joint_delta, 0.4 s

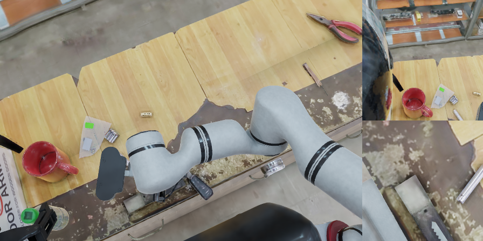R joints 84 119 -118 -73 -121 -103 201, 251 38 57, 0 0 -100, 88 -48 0, 20. L joints -5 -11 21 119 48 98 -238, 239 233 413, 56 -8 -82, -13 -99 1, 63. Camera 135 44 911, 27 -13 -95, -43 -90 0

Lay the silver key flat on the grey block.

R514498449522529551521489
